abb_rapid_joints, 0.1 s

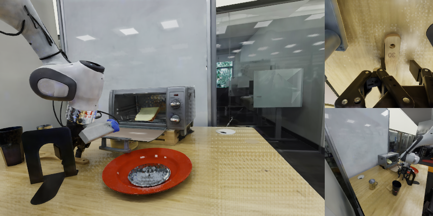R joints 4 22 -9 -134 53 143 -139, 484 17 12, 2 42 -91, -100 5 0, 50. Camera 93 -482 257, 93 34 -14, 34 -94 -6
MoveAbsJ [4.0,22.1,-8.8,-134.0,53.1,142.7,-139.1], vmax, fine, tool0;
g_MoveTo 49.7;

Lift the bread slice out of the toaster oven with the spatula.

MoveAbsJ [4.0,21.8,-8.8,-134.2,53.0,142.7,-138.9], vmax, fine, tool0;
g_MoveTo 9.8;
